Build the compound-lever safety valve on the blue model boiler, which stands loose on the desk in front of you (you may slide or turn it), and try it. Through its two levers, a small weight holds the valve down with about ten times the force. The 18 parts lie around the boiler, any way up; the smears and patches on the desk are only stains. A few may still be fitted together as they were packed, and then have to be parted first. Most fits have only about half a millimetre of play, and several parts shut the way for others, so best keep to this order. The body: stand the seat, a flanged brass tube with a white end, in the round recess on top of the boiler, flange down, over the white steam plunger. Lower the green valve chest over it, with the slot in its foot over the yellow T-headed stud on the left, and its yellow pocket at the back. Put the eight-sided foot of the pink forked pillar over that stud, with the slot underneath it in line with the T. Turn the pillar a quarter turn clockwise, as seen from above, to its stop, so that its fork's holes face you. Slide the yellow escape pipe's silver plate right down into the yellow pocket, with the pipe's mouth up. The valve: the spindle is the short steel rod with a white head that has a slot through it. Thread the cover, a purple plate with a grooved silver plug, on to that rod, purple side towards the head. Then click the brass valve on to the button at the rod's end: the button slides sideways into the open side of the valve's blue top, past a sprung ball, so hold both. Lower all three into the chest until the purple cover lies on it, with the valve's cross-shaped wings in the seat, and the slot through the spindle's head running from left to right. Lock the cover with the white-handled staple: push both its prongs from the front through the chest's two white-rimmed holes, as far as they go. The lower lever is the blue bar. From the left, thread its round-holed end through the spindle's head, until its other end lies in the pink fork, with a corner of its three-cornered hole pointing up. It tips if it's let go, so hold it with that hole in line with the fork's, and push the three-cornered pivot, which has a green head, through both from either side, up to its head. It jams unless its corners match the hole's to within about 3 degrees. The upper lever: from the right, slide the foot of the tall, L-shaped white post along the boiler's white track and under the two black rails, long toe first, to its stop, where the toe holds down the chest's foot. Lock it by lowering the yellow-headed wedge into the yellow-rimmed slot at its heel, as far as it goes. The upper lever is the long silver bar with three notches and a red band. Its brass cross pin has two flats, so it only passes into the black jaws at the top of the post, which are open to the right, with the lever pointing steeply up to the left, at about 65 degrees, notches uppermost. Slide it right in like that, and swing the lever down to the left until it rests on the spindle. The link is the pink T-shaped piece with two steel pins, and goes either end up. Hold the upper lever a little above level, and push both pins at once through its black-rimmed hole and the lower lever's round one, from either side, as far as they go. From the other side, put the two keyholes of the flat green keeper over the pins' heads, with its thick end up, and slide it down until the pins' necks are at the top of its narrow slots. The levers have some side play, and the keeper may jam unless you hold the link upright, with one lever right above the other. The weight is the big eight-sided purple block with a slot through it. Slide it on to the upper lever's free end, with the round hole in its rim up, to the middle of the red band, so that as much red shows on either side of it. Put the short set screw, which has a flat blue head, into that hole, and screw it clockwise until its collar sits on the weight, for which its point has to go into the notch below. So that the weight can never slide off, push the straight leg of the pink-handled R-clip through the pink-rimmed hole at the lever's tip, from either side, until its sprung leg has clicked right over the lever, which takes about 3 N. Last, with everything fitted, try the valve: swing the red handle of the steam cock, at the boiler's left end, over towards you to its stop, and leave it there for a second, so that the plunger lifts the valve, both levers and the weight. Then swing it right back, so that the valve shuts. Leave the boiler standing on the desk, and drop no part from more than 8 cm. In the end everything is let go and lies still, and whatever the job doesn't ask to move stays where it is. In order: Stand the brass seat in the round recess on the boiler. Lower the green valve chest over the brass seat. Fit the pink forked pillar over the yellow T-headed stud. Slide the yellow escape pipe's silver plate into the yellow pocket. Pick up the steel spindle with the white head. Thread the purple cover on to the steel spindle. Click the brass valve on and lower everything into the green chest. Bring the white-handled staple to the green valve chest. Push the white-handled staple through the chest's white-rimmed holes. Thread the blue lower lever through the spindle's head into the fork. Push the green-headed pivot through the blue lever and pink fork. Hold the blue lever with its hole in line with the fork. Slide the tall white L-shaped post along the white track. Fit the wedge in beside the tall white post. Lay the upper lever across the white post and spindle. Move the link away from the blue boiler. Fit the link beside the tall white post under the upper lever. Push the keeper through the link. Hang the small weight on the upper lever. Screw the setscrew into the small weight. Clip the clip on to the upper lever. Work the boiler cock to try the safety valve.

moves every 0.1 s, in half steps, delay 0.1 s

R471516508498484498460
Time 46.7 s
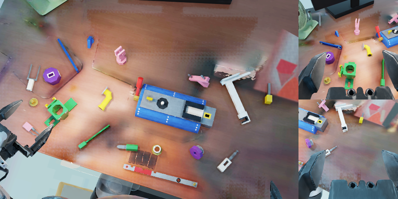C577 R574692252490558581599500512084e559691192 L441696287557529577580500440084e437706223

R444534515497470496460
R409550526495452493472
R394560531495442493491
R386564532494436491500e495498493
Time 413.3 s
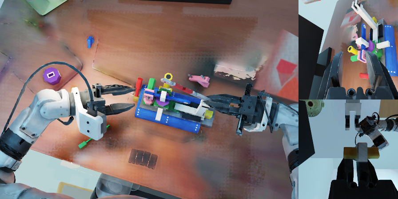C577 R530690293405519526473499404006e570663241 L493697295594527519496565424033e423687251

R499492504 L459508457435474472500
R501492504 L459510459435474472500
R499492504 L459510459437474471500
R499492504 L464508464444478476500
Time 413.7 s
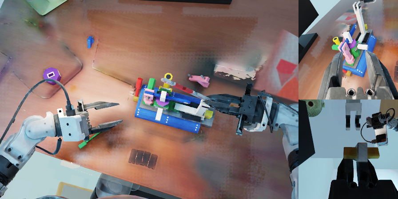C577 R530690293405519527473500404006e570663241 L485700287595519527522523405033e418683238

R499492504 L469508467451482479500e496488446
R499492504 L482502479471490487500e499496465
R499492504 L491502487487496494500
R499492504 L498504490
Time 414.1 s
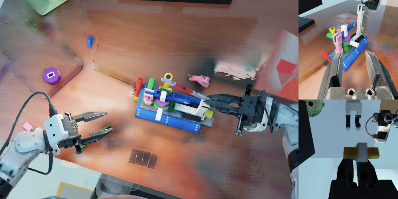C577 R530690293405518527473500404006e570663241 L480701283593514533534496406033e417681230

R500494502 L500508490
L500508490
L500508490
L500508490
L498508490
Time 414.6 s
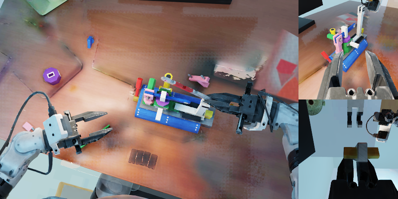C577 R530690293405518527473500404006e570663241 L480700283593514534534496406033e417681229

L498506492
L499504496
L499504496
L499504496
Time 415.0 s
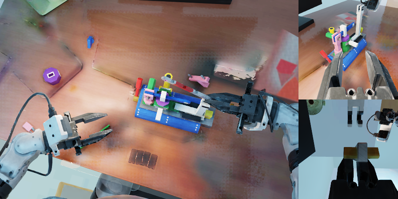C577 R530689293405517527472500404006e570663241 L480701283593514533534494406033e417681229

L499504496
L499504496
L499504496
L500504498
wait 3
L529484513502516498493
L558466527503530495493
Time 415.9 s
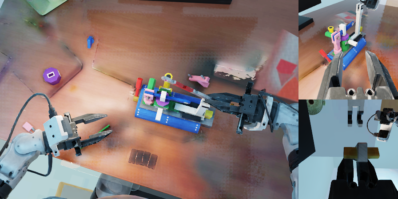C577 R530689293405517527472500404006e570663241 L480701282594515532532495406032e417681231

L585452540500544490500
L596454544496550491500
L603454547494554491500
L603462547493554493500
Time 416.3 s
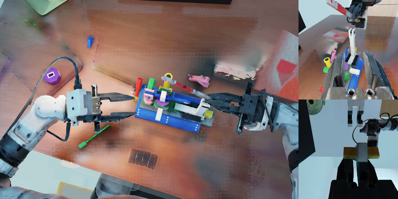C577 R530689293405517527472500404006e570663241 L496688290600506505505503400027e424686251

L590472544491548496500
L576476542496542499500
L540494529494522503500
L516500517498508502500
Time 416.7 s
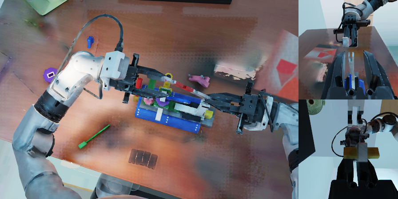C577 R530689293405517527472500404006e570663241 L513681297597500475475501403027e441688271

L499504504
L502494502
L504492499
L504492499
